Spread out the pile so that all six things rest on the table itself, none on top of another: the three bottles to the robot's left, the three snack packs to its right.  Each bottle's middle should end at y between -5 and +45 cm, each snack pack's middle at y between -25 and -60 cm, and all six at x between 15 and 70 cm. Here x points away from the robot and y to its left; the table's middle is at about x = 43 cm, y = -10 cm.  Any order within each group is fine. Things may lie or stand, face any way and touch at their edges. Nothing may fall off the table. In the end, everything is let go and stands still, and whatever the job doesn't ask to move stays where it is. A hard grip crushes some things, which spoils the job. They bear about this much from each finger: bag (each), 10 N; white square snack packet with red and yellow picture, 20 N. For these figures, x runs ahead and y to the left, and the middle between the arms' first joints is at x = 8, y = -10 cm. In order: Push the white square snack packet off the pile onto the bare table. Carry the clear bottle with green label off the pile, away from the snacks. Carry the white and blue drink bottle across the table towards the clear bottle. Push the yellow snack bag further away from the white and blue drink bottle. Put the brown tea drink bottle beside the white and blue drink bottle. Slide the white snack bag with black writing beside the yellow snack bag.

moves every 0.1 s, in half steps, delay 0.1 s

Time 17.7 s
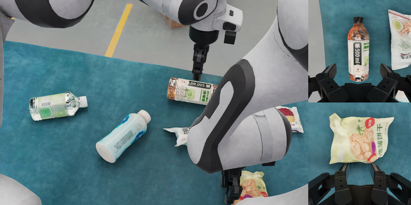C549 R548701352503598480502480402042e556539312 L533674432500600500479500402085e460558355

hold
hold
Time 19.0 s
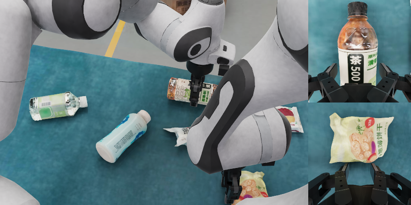C549 R547701352503598480502480402042e556539311 L533701432500600500479500402077e465570364

L500500500500500500460
L500500500500500500460
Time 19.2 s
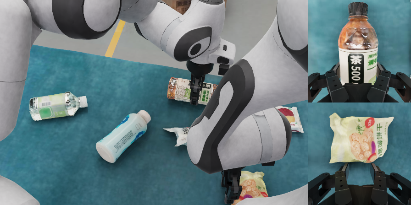C549 R547701352503598480502480402042e556539311 L533701432500600500479500402063e465570364

L500500500500500500460
R494494501 L498490500500500500460
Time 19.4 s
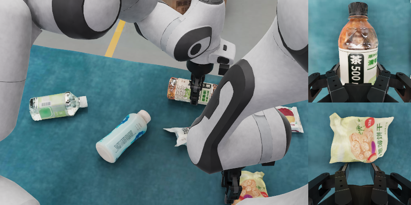C549 R547701352503598480502480402042e556539311 L533701432500600500479500402062e465570364

R488488502 L496478501
R479464506 L474456500
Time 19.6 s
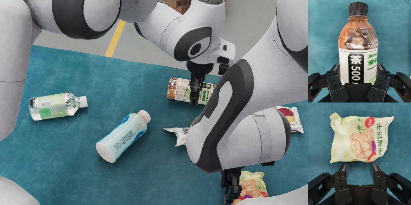C549 R547700353503598480502480402042e555539310 L533700432500600500479500402062e465570364

R473442510 L452436502
R476420526502500502500 L415440502
